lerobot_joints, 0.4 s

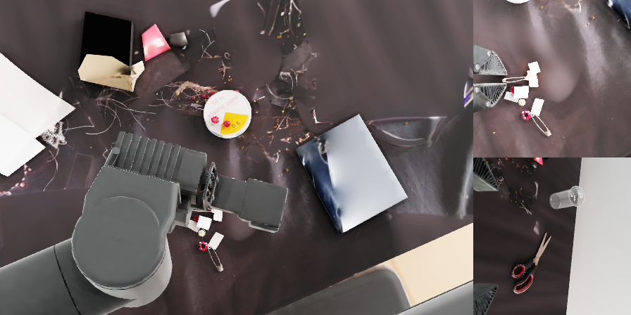R joints 26 -13 -31 -155 -4 72 43, 369 -318 216, 76 25 -59, 30 -95 -2, 108. L joints -45 38 -90 -119 -43 52 -81, 297 84 13, 0 0 -100, -85 52 -1, 13. Camera 162 52 850, 20 -6 -98, -30 -95 0
{"right_j1.pos": 26.1, "right_j2.pos": -12.7, "right_j3.pos": -30.6, "right_j4.pos": -155.4, "right_j5.pos": -3.8, "right_j6.pos": 71.7, "right_j7.pos": 42.8, "right_grip.pos": 100, "left_j1.pos": -45.4, "left_j2.pos": 37.9, "left_j3.pos": -89.9, "left_j4.pos": -119.0, "left_j5.pos": -42.9, "left_j6.pos": 51.6, "left_j7.pos": -80.6, "left_grip.pos": 12}

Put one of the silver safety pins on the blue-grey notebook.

{"right_j1.pos": 26.1, "right_j2.pos": -12.7, "right_j3.pos": -30.6, "right_j4.pos": -155.4, "right_j5.pos": -3.8, "right_j6.pos": 71.7, "right_j7.pos": 42.8, "right_grip.pos": 100, "left_j1.pos": -45.1, "left_j2.pos": 37.4, "left_j3.pos": -90.2, "left_j4.pos": -119.0, "left_j5.pos": -43.2, "left_j6.pos": 52.1, "left_j7.pos": -80.8, "left_grip.pos": 13}
